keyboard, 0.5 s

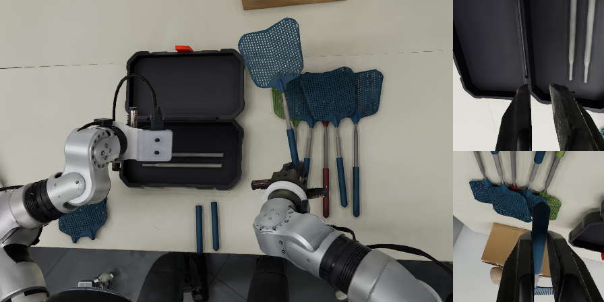R -12 735 142, 16 75 64, -97 23 -4, 12. L -279 730 210, 14 93 35, -14 37 -92, 16. Camera 864, -17 96 23, 98 17 0

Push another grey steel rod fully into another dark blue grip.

R> d22 f42 s18 k7 e9 j10 x12 L> a9 f35 s22 k16 q3 l8 x1
